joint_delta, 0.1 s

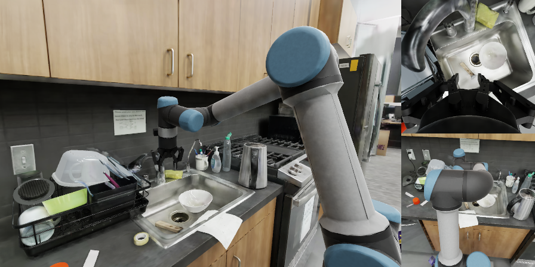R joints -168 -69 92 -123 -97 25, 619 234 290, 19 -10 -98, -25 -97 5, 50. Camera -104 608 579, 79 -60 -17, -60 -80 2

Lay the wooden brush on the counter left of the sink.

R491493508499508478500
